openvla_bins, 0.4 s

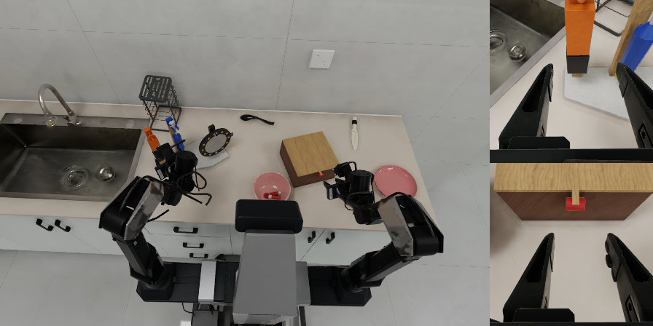R 322 73 1032, -21 -31 93, 97 -21 15, 41. L -285 -18 989, -54 -48 69, 82 -47 32, 50. Camera 1051, 2 -53 -85

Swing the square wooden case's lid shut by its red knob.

131 132 117 128 128 128 104 128 128 128 128 128 128 126
